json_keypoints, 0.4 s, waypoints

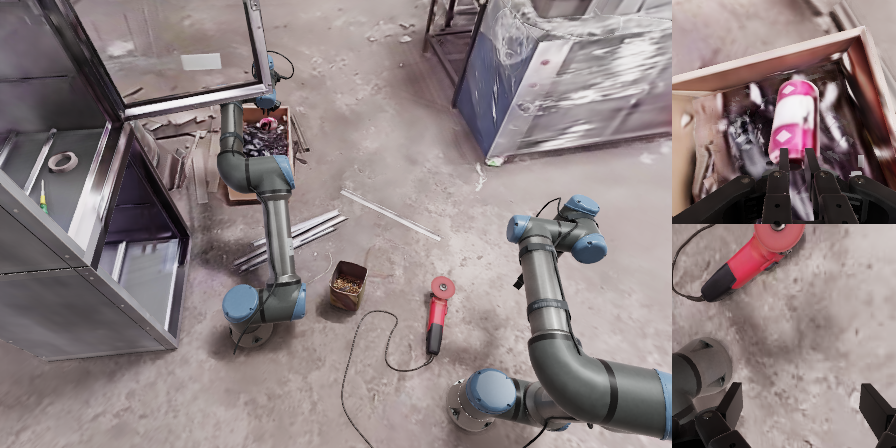R 345 -424 254, -32 15 -94, 85 -40 -35, 88. L 865 705 207, 20 21 -96, 16 -97 -18, 14. Camera -365 -62 1357, 54 19 -82, 33 -94 0
{"right": {"points": [383.8, -441.9, 366.8, 299.9, -402.6, 273.4, 391.1, -445.4, 235.5]}, "left": {"points": [841.1, 679.9, 321.9, 867.6, 688.4, 203.9, 862.2, 721.9, 210.1]}}

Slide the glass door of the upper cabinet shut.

{"right": {"points": [383.9, -441.9, 367.0, 300.2, -402.7, 273.5, 391.2, -445.2, 235.8]}, "left": {"points": [840.8, 679.7, 321.0, 866.1, 695.2, 204.3, 862.9, 714.9, 208.0]}}
